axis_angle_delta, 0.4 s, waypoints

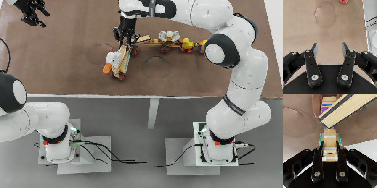R 378 70 115, -47 17 -86, -40 -92 4, 32. L 406 403 287, -6 -42 -91, -99 13 0, 57. Camera -275 -21 1153, 36 0 -93, 1 -100 0

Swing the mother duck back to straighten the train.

right position: 3.8 3.2 -0.1; rotation: 0.03 -0.05 -1.00 33.5; gripper: 0.0
left position: 0.0 0.0 0.0; rotation: -0.52 -0.67 0.53 0.1
